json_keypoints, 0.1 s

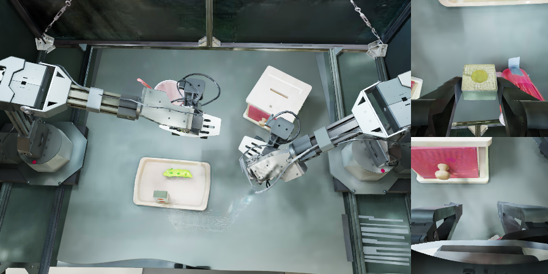R 19 -193 74, 58 -32 -75, -49 -87 -2, 45. L 47 38 125, 33 -1 -94, 9 100 2, 37. Camera -317 -21 955, 38 2 -92, 3 -100 -1
{"right": {"points": [-50.5, -154.6, 163.5, 35.6, -164.4, 74.3, 3.4, -221.1, 73.3]}, "left": {"points": [7.1, 39.0, 238.4, 49.5, 66.3, 125.8, 44.2, 9.6, 124.5]}}

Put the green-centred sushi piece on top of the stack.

{"right": {"points": [-50.7, -154.5, 163.3, 35.5, -164.2, 74.1, 3.1, -221.4, 73.2]}, "left": {"points": [-28.6, 53.7, 240.5, 13.5, 64.9, 128.2, 11.7, 45.0, 127.4]}}
